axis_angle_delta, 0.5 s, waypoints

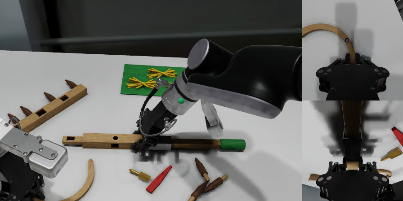R 526 24 18, 1 50 -87, -100 3 1, 24. L 390 211 15, -15 -31 -94, -90 43 0, 12. Camera 89 35 577, 71 -6 -71, -3 -100 5

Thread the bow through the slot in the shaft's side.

right position: 0.0 0.0 0.0; rotation: 0.21 -0.96 -0.17 0.1; gripper: 0.0
left position: 2.3 -2.2 0.8; rotation: 0.01 -0.04 -1.00 7.3; gripper: 0.0
